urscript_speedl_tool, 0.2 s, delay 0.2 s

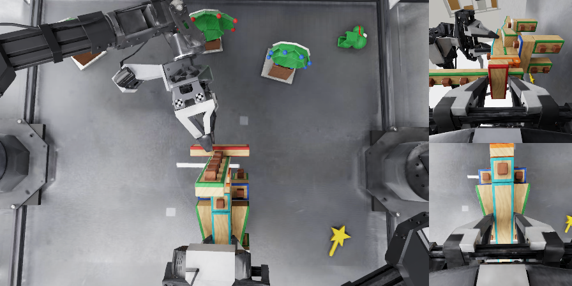R 17 524 -119, 9 85 52, 99 -11 1, 31. L -7 497 45, 27 20 -94, 8 97 23, 31. Camera 712, 1 100 9, 100 -1 0

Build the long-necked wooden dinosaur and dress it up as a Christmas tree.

speedl(in_tool([0.000, 0.000, 0.000, 0.00, 0.00, 0.00]), a=5) # right
rq_move(255) # right
speedl(in_tool([0.014, 0.002, 0.014, -0.04, 0.04, -0.01]), a=5) # left
rq_move(255) # left
